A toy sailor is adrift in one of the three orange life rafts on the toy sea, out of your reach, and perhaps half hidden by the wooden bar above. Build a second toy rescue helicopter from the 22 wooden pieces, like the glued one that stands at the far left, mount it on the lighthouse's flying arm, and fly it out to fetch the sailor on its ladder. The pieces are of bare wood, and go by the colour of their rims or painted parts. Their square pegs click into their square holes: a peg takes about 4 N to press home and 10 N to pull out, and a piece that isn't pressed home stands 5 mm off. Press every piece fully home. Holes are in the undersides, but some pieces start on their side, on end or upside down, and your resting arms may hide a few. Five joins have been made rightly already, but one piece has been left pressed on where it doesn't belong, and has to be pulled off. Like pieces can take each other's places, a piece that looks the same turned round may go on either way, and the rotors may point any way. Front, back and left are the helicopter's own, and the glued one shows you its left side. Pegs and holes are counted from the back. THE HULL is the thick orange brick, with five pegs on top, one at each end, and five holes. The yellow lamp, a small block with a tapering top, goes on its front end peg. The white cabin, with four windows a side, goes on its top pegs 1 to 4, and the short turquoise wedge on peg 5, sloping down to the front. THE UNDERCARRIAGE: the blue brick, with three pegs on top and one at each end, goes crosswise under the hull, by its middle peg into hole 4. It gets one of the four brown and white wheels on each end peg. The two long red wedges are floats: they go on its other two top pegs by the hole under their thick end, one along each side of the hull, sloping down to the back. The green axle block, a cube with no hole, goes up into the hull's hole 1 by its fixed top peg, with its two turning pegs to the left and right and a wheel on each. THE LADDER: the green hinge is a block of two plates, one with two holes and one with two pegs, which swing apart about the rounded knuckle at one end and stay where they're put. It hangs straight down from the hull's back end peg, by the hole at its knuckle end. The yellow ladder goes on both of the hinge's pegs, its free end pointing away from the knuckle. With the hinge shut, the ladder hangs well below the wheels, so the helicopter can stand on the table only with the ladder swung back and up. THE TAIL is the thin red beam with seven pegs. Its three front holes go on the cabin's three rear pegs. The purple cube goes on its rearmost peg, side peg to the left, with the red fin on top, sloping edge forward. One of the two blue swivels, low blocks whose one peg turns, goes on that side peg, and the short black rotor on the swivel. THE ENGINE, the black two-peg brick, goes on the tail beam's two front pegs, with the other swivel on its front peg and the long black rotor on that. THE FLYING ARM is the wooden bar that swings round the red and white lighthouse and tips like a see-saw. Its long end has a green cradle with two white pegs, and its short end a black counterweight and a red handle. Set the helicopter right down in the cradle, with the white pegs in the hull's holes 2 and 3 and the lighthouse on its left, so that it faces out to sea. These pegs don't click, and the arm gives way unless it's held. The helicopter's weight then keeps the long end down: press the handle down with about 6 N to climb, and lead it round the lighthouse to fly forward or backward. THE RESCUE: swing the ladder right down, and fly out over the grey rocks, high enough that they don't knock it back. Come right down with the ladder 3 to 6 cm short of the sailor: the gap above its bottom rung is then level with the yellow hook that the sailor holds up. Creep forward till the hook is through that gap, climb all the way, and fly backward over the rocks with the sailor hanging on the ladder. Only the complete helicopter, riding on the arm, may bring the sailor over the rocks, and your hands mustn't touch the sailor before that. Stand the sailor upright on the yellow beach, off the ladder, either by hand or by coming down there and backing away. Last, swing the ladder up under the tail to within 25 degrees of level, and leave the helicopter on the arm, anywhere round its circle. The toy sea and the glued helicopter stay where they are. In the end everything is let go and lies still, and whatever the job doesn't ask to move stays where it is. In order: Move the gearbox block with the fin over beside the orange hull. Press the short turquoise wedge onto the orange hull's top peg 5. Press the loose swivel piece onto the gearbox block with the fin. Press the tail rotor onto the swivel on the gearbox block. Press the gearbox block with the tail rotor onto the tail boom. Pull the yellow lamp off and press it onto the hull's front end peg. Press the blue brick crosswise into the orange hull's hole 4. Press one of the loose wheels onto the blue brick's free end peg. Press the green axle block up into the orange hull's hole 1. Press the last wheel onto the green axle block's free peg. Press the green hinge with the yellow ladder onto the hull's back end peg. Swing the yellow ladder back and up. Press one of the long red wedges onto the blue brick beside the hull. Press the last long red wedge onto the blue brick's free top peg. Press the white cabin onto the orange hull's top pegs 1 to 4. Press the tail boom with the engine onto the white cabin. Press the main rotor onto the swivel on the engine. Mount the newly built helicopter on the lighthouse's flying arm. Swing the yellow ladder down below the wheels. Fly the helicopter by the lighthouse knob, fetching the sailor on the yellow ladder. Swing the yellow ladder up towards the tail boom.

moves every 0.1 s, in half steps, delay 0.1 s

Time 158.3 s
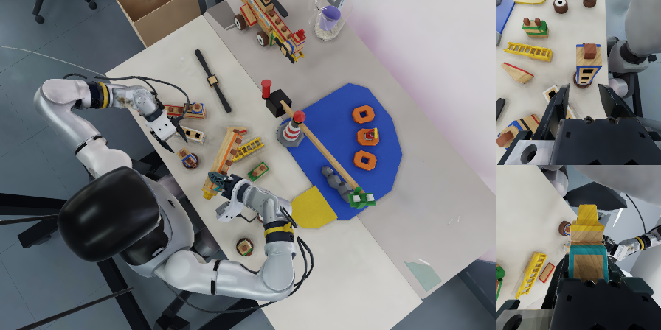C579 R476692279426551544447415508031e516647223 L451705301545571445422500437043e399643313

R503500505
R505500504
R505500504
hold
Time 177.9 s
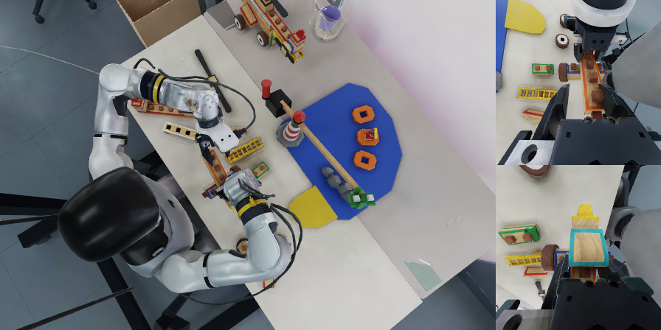C579 R485699269469595499422474444031e510634235 L482684286517576437420474447044e432643322

L489536513505496502500
R500498504 L496518514506496503500
R500498504 L502496512506498503500
L491480509497500499500
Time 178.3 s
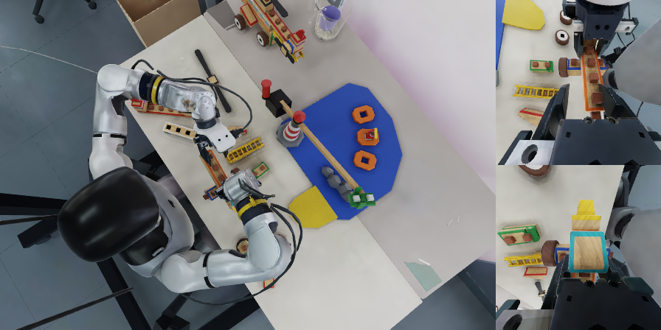C579 R485699269468595500422474443031e510634235 L481687287517577438420474446044e429644323

L477472508488502495500
R503502496 L472480494486504491500
R505504493 L476490481490506494500
R503504494 L485494476492506493500
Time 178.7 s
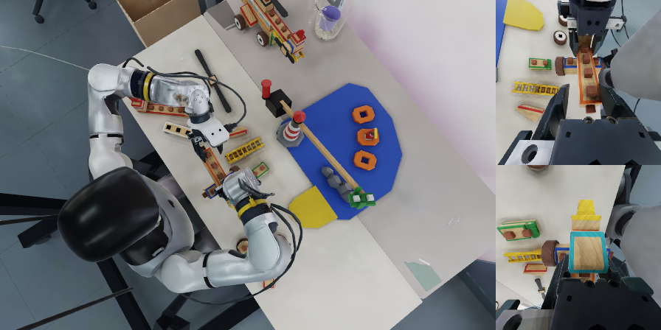C579 R485699270468595501422474443031e510633235 L477685288518573435420472447044e426644323

R500504496 L499494480494504492500e495514503
R501504497 L503498485497502495500e502514504
L505500484
L506502486
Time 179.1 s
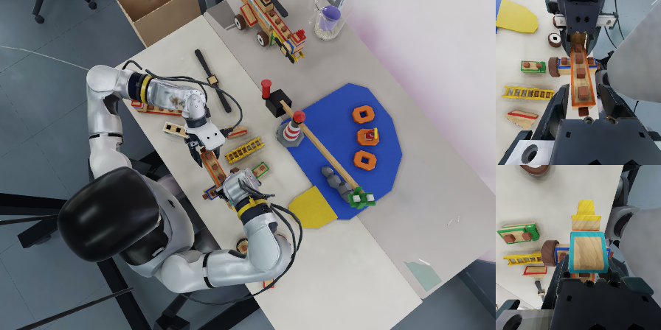C579 R485699269468595499422473443031e510633235 L475686285519571432419473448044e424646323

L505504484
L505500488
L503496492
L502494495
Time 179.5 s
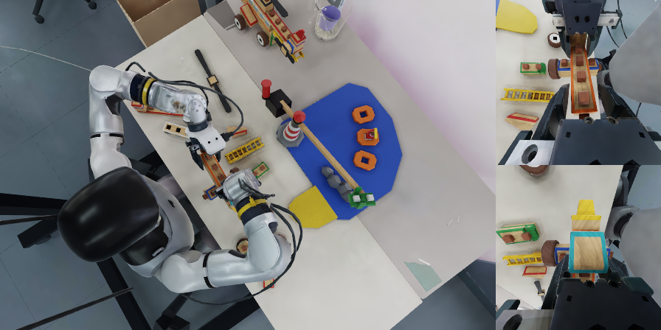C579 R485699269468595499422473443031e510634235 L476688284519572433418474449044e425646323

L502492495
L502492495
L502492495
L502492495
L502494495
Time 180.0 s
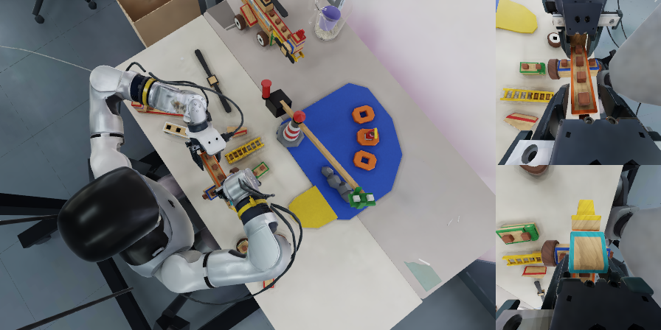C579 R485699269467595499422473443031e510634235 L476688284519572433419473448044e425646323

L503494496
L501494497
L501496497
L501496497
hold
L501492502504502503500
L501488506510504506500
L499486512517504511500
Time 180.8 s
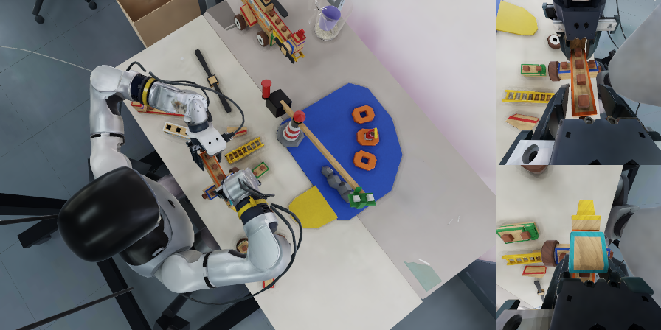C579 R485699269467594500422473443031e510634235 L476686283517573433417474450045e427645323

L498486517522502516500
R495500496 L502494526526496516500
R495500496 L501498529527492517500
R494498497 L505502531528486515500
